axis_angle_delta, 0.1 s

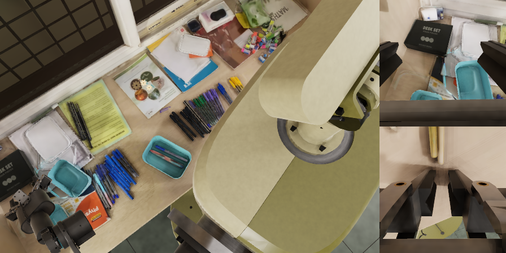R 145 -357 17, 1 1 -100, -70 -72 -1, 14. L 586 402 253, 72 0 -69, -2 -100 -2, 78. Base. Camera 104 186 1287, 18 -24 -95, -79 -61 0

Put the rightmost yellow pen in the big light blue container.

right position: 0.6 -0.3 0.0; rotation: 0.60 -0.44 0.66 0.2; gripper: 1.5
left position: 0.0 0.0 0.0; rotation: 0.16 0.78 -0.61 0.1
base: 0.0 0.0 0.0
